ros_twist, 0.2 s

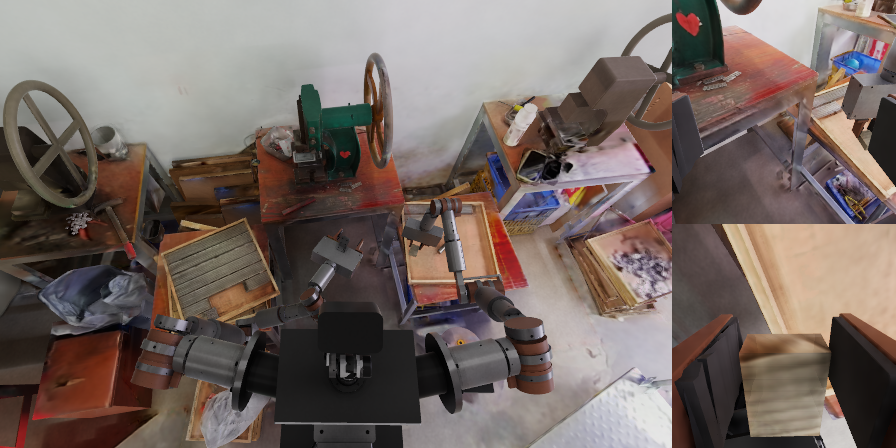R 520 -308 121, -5 5 -100, -33 -94 -3, 34. L 419 -23 384, 83 -44 -35, -47 -88 1, 72. Camera -127 24 1508, 47 0 -88, 1 -100 0

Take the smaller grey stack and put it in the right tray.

right_twist: {linear: {x: -0.076, y: -0.493, z: -0.219}, angular: {x: -0.06, y: -0.07, z: 0.25}}
right_gripper: {position: 0.000}
left_twist: {linear: {x: 0.000, y: 0.000, z: 0.000}, angular: {x: 0.00, y: 0.00, z: 0.00}}
left_gripper: {position: 0.072}
